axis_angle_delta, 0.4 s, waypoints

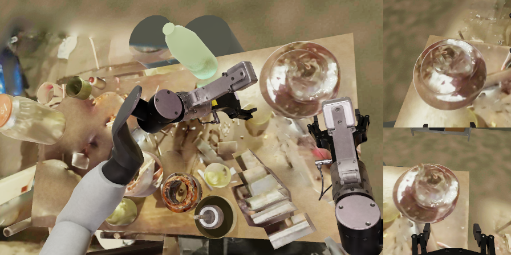R 467 -227 119, 80 13 -59, 15 -99 0, 71. L 534 -28 100, 37 -42 -83, -90 -37 -21, 71. Camera 283 -244 837, 21 42 -88, 8 -91 -41

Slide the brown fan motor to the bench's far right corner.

done
